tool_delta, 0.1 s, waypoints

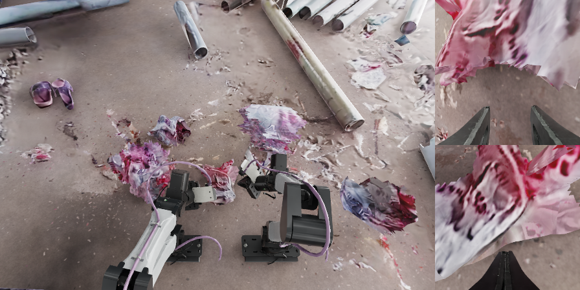R 95 851 373, -69 66 29, 52 17 84, 0. L -73 846 340, 34 78 52, 18 49 -85, 32. Camera 915, 0 84 55, 100 0 0

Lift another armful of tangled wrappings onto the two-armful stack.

R489505518496501499500 L503507520501507501501
